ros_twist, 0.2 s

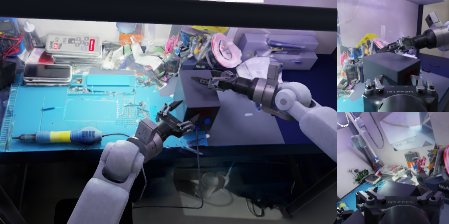R 660 -66 155, 56 78 -26, 67 -62 -41, 96. L 543 -26 130, 68 -71 -18, -72 -70 1, 65. Camera -4 212 864, 58 -19 -80, -12 -98 14

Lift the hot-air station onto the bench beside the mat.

right_twist: {linear: {x: -0.002, y: -0.036, z: 0.002}, angular: {x: 0.02, y: 0.00, z: -0.01}}
right_gripper: {position: 0.090}
left_twist: {linear: {x: -0.005, y: -0.033, z: -0.005}, angular: {x: 0.01, y: -0.02, z: 0.00}}
left_gripper: {position: 0.054}
